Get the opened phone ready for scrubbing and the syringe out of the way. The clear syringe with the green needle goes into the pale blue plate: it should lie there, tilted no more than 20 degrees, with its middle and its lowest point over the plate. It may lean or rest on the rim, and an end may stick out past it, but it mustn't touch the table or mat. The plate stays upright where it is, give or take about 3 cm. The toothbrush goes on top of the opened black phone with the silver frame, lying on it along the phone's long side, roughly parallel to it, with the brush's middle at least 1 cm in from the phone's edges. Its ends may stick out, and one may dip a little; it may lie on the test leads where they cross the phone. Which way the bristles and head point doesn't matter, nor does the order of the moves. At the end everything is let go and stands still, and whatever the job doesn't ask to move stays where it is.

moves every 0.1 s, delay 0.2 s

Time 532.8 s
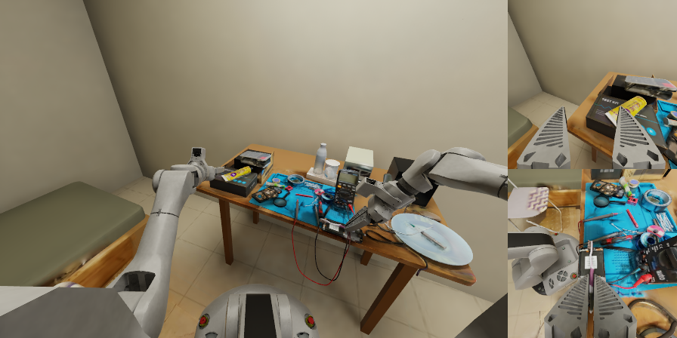C529 R590637379462590520548500588010e625552278 L449609444499542591600501501119e438590287 E500530

R500499500500500500506
R501491500
R502483499
R505467498500500500511
R508455497501500501511
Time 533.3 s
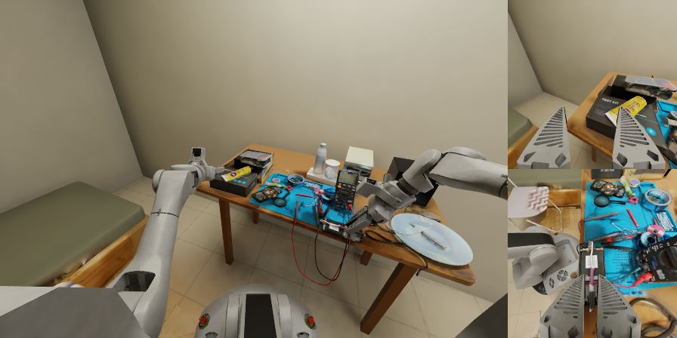C529 R591636379463591520547500588028e626551278 L449609444499542591600501501119e438590287 E500530

R512452495501500501521
R516455491500500500517
R513466493500500500516
R509475496500500501509
R503486498500500501505
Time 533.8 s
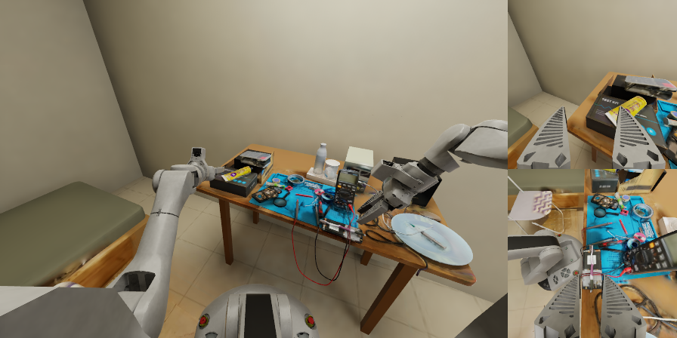C529 R597618376463591520547500588053e630543275 L449609444499542591600501501119e438590287 E500530

R500492501
R497496501
R496496501
R497496501
R498498500
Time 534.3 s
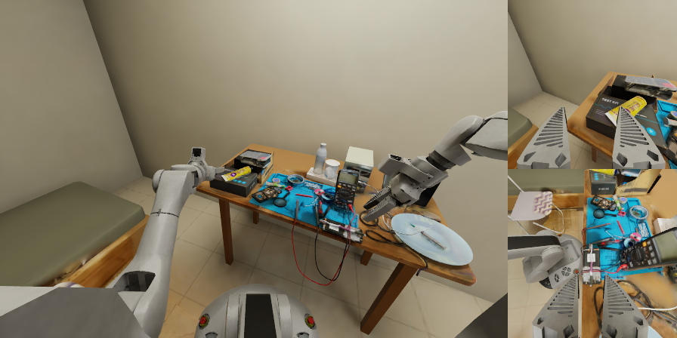C529 R599614375463591520547500588059e631541274 L449609444499542591600501501119e438590287 E500530

hold
hold
hold
hold
hold
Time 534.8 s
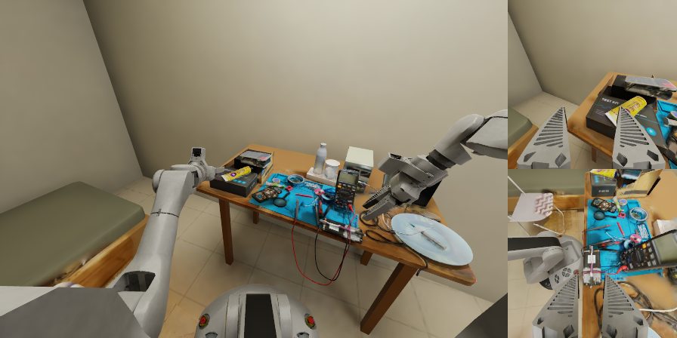C529 R598613375463591520547500588059e631540274 L449609444499542591600501501119e438590287 E500530

hold
hold
hold
hold
hold
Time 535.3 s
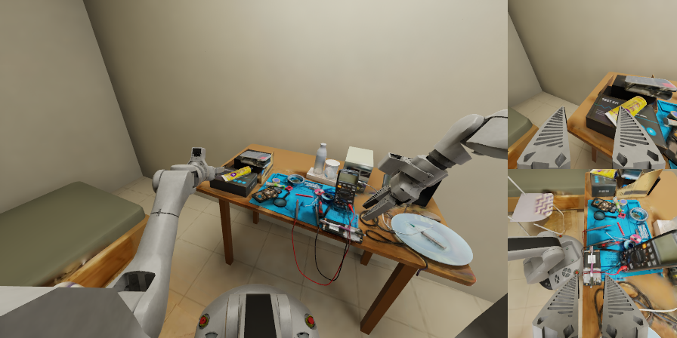C529 R598613375462591520547500588059e631540274 L449609444499542591600501501119e438590287 E500530

hold
hold
hold
hold
hold
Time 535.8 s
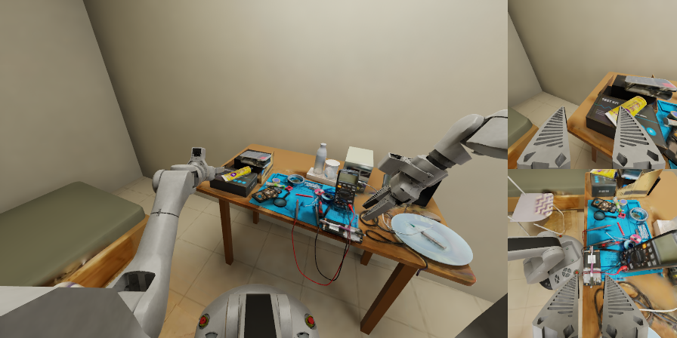C529 R598613375462591520547500588059e631540274 L449609444499542591600501501119e438590287 E500530

done
